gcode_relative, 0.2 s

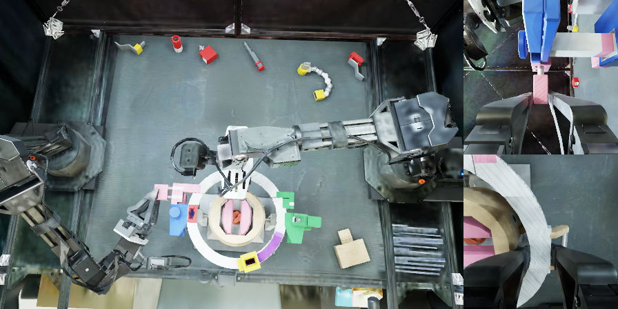R -72 -17 213, 1 0 -100, 100 -3 1, 22. L -125 169 202, 86 -51 1, 1 -1 -100, 16. Camera -254 -10 1008, 27 1 -96, 4 -100 0

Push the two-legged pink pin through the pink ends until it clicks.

T1 G91 G1 X0.0 Y0.0 Z0.0 A0.0 B0.0 C0.0 S0.0
T2 G91 G1 X0.1 Y-4.2 Z0.1 A0.0 B0.0 C0.0 S0.0
